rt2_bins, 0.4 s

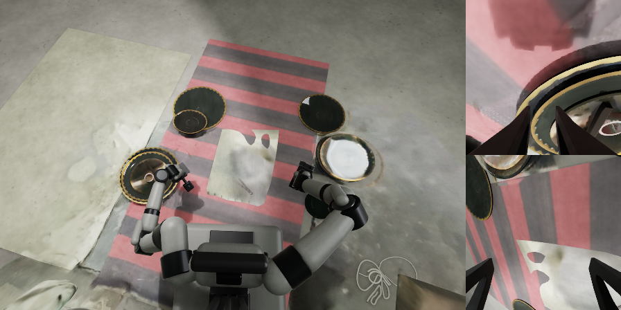R 426 -329 243, 56 -26 -79, -71 34 -62, 87. L 447 291 104, 16 14 -98, -66 75 1, 23. Camera -25 -8 1389, 43 1 -90, 3 -100 0

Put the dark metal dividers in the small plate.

0 128 128 128 128 128 128 6 125 89 127 114 140 129 188
